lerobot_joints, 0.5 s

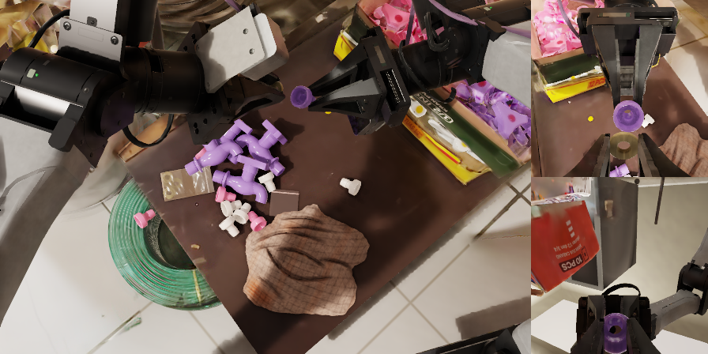R joints 2 108 80 -48 -85 105, 361 -127 244, -2 100 -9, -100 -2 2, 12. L joints -33 116 114 -46 45 37, 364 -69 286, 1 -85 -53, -100 -2 2, 16. Camera 132 4 753, 28 -9 -95, -26 -97 2
{"right_j1.pos": 2.3, "right_j2.pos": 108.2, "right_j3.pos": 80.0, "right_j4.pos": -48.0, "right_j5.pos": -84.7, "right_j6.pos": 104.7, "right_grip.pos": 14, "left_j1.pos": -33.1, "left_j2.pos": 116.2, "left_j3.pos": 114.0, "left_j4.pos": -46.1, "left_j5.pos": 45.0, "left_j6.pos": 37.4, "left_grip.pos": 18}

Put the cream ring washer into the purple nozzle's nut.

{"right_j1.pos": 2.3, "right_j2.pos": 108.2, "right_j3.pos": 80.0, "right_j4.pos": -48.0, "right_j5.pos": -84.7, "right_j6.pos": 104.7, "right_grip.pos": 7, "left_j1.pos": -34.7, "left_j2.pos": 114.5, "left_j3.pos": 106.8, "left_j4.pos": -35.4, "left_j5.pos": 45.4, "left_j6.pos": 32.6, "left_grip.pos": 14}
